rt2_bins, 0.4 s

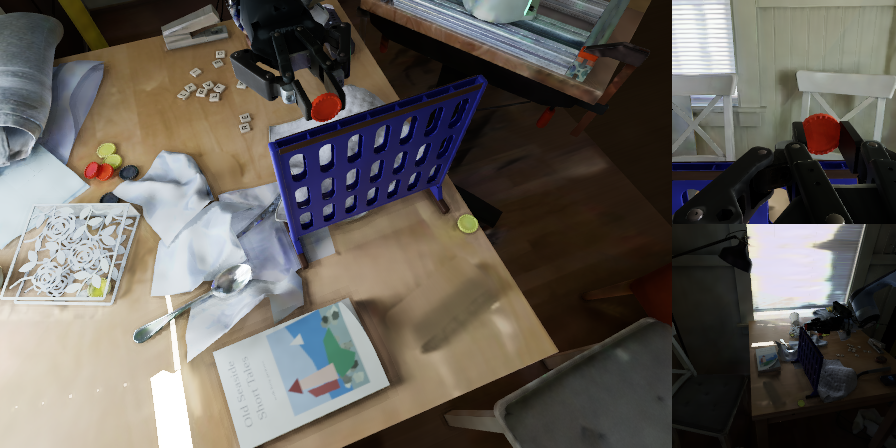R 682 15 274, 53 85 0, 85 -53 -1, 31. Camera 899 184 535, -38 -27 -88, -57 82 0

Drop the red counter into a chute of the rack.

0 128 128 124 128 128 128 254
